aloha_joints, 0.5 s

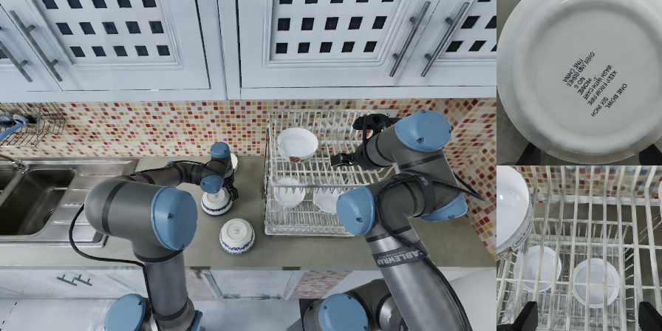R joints -72 -54 -111 -78 84 14, 374 -355 427, 49 2 -87, 3 -100 -1, 88. L joints -101 -114 -109 -47 88 -136, 526 61 27, 0 0 -100, 82 57 0, 87. Camera -80 -60 983, 63 2 -78, 1 -100 -2
[-1.763, -1.985, -1.894, -0.827, 1.542, -2.376, 1.00, -1.255, -0.944, -1.929, -1.364, 1.463, 0.249, 1.00]

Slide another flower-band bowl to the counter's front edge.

[-1.721, -1.929, -1.975, -0.801, 1.542, -2.334, 1.00, -1.255, -0.944, -1.929, -1.364, 1.463, 0.249, 1.00]
